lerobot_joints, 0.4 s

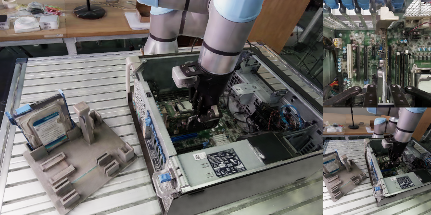R joints 66 -87 123 -127 -90 -114, 456 -59 114, 0 0 -100, -100 0 0, 16. Camera 751 -300 512, -64 29 -71, 31 94 11
{"j1.pos": 65.5, "j2.pos": -86.7, "j3.pos": 123.0, "j4.pos": -126.8, "j5.pos": -89.8, "j6.pos": -113.6, "grip.pos": 18}

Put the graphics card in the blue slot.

{"j1.pos": 64.2, "j2.pos": -85.9, "j3.pos": 123.1, "j4.pos": -127.7, "j5.pos": -89.7, "j6.pos": -114.9, "grip.pos": 0}
